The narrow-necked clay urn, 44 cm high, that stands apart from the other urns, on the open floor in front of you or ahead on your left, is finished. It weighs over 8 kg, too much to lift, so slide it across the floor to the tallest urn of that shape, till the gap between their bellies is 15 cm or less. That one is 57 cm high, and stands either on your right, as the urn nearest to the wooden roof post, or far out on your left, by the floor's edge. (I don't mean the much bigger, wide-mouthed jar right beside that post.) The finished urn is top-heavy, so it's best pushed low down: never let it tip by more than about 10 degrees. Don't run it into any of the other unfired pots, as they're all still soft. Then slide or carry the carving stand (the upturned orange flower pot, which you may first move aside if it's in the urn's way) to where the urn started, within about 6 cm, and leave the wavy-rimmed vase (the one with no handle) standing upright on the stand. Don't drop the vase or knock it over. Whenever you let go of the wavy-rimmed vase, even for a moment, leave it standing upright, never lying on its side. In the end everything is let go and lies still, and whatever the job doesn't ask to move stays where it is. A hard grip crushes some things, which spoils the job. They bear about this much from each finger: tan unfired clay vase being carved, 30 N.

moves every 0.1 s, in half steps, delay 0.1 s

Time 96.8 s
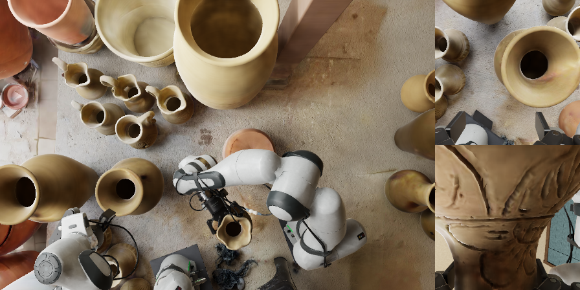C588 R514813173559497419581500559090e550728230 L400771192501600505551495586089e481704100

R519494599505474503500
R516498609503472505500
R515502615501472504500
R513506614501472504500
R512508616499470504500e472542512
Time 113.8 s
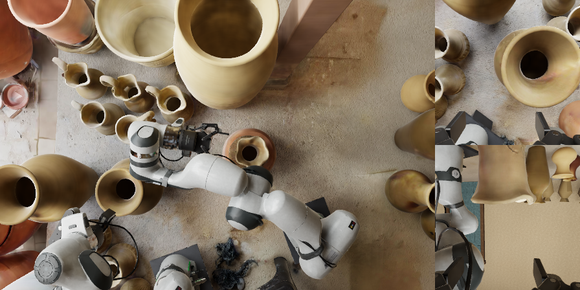C588 R505785258598499482518499598089e520761217 L400771192501600505551495586089e481704100

hold
R501496502
R502496500
hold
hold
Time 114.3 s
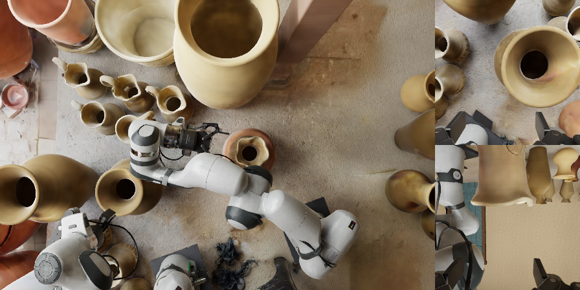C588 R505786258598500481519499598089e520762217 L400771192501600505551495586089e481704100

hold
hold
hold
hold
hold
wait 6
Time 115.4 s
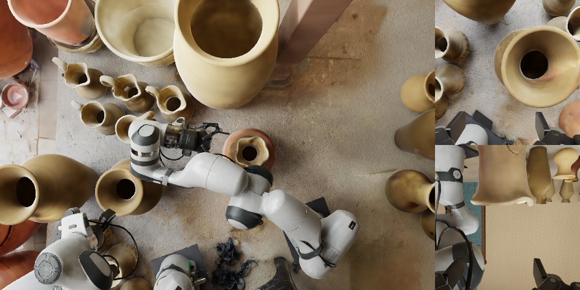C588 R506786258598499481519500598089e520761217 L400771192501600505551495586089e481704100

hold
hold
hold
R500504500
R500504500
R500504500
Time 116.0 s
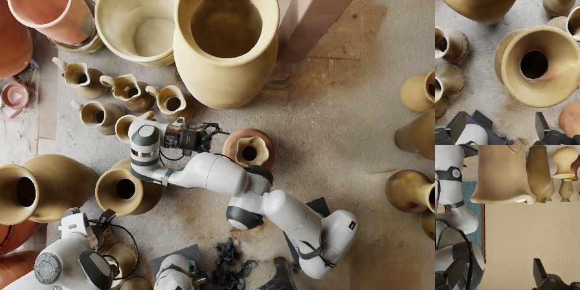C588 R506785258598499482518500598089e521761217 L400771192501600505551495586089e481704100

R500504500
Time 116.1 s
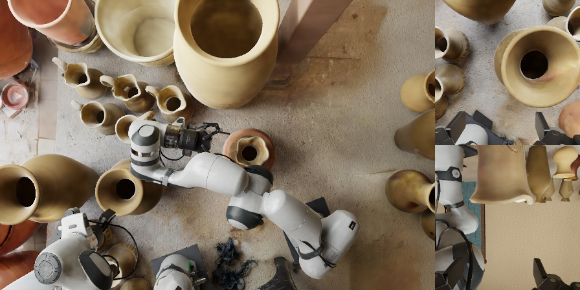C588 R506785258598499482518499598089e521761218 L400771192501600505551495586089e481704100

done
